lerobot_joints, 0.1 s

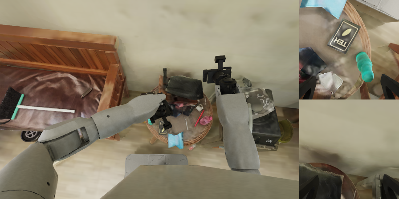R joints 5 -10 0 97 0 -39 0, 608 -294 392, 80 -8 -60, 2 -99 16, 89. L joints 30 25 -76 -81 -47 -10 69, 384 -9 218, -13 -8 -99, -39 92 -2, 89. Torso joints -240. Base. Head 0 68. Camera 159 60 1092, 37 0 -93, 0 -100 0
{"right_j1.pos": 4.7, "right_j2.pos": -9.5, "right_j3.pos": 0.2, "right_j4.pos": 96.9, "right_j5.pos": 0.3, "right_j6.pos": -39.3, "right_j7.pos": 0.2, "right_grip.pos": 99, "left_j1.pos": 30.0, "left_j2.pos": 25.2, "left_j3.pos": -76.5, "left_j4.pos": -81.4, "left_j5.pos": -47.2, "left_j6.pos": -10.1, "left_j7.pos": 68.8, "left_grip.pos": 99, "t1.pos": -240.0, "forward.pos": 0.0, "left.pos": 0.0, "turn_left.pos": 0.0, "pan.pos": 0.0, "tilt.pos": 68.3}

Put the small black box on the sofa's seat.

{"right_j1.pos": 4.7, "right_j2.pos": -9.5, "right_j3.pos": 0.2, "right_j4.pos": 96.9, "right_j5.pos": 0.3, "right_j6.pos": -39.3, "right_j7.pos": 0.2, "right_grip.pos": 100, "left_j1.pos": 31.1, "left_j2.pos": 23.2, "left_j3.pos": -79.9, "left_j4.pos": -80.0, "left_j5.pos": -51.3, "left_j6.pos": -13.5, "left_j7.pos": 67.7, "left_grip.pos": 99, "t1.pos": -240.0, "forward.pos": 0.0, "left.pos": 0.0, "turn_left.pos": 0.0, "pan.pos": 0.0, "tilt.pos": 68.3}
